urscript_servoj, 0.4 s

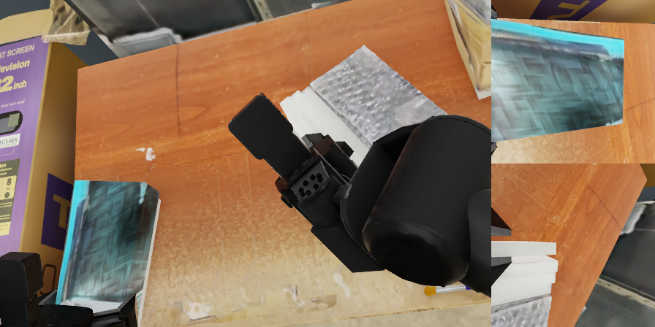R joints -8 -49 34 -136 -66 57 -41, 367 -122 86, 63 26 -73, 51 -85 14, 22. L joints -18 75 -79 -144 75 7 63, 236 180 49, 57 -9 -82, -18 -98 -1, 107. Camera 106 -225 739, 36 25 -90, -8 -95 -29
servoj([-0.1473, -0.8492, 0.5848, -2.3653, -1.1470, 0.9975, -0.7174]) # right
rq_move(202) # right
servoj([-0.3225, 1.3142, -1.3790, -2.5104, 1.3137, 0.1209, 1.1043]) # left
rq_move(0) # left

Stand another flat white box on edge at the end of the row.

servoj([-0.1501, -0.8489, 0.5687, -2.3739, -1.1733, 1.0136, -0.7344]) # right
rq_move(205) # right
servoj([-0.3206, 1.3196, -1.3789, -2.5107, 1.3123, 0.1134, 1.0932]) # left
rq_move(48) # left
